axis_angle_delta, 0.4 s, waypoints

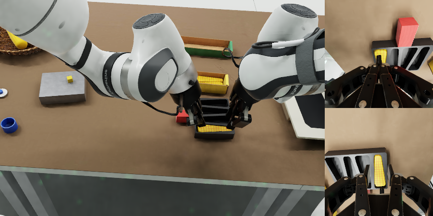R 306 -213 63, 1 17 -99, -100 4 -1, 36. L 302 -135 50, -1 -42 -91, 100 -4 0, 0. Camera -246 -17 721, 66 -1 -75, 3 -100 4

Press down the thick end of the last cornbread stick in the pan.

right position: -0.3 0.0 -2.1; rotation: 0.18 0.93 0.33 0.5; gripper: 3.6
left position: 0.2 -0.6 -2.6; rotation: -0.38 0.84 -0.39 0.5; gripper: 0.0
